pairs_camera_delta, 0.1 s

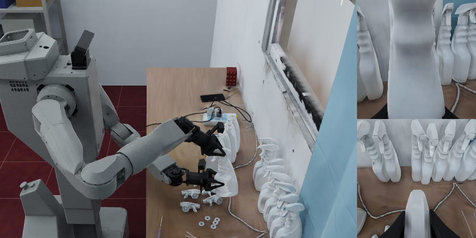R 180 136 1745, 79 49 37, 4 56 -83, 27. L 191 270 1843, 98 7 -17, -18 59 -79, 36. Base. Camera 1404, 0 -83 -56

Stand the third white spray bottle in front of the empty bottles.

R: position x=+0 y=+0 z=+0 rotation rx=+0.1 ry=+0.0 rz=+0.0 grip=-27 | L: position x=+0 y=-2 z=-2 rotation rx=+0.1 ry=+0.3 rz=+0.1 grip=-36
